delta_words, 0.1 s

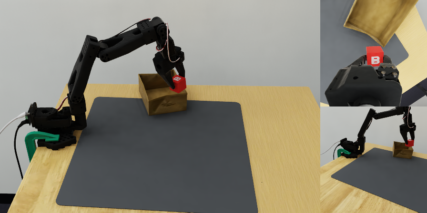R 40 497 854, 24 97 7, 66 -22 72, 29. Camera 602, 0 56 83, 100 0 0

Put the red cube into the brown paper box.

R left 12 up 3 away 26 ccw 6 close 29
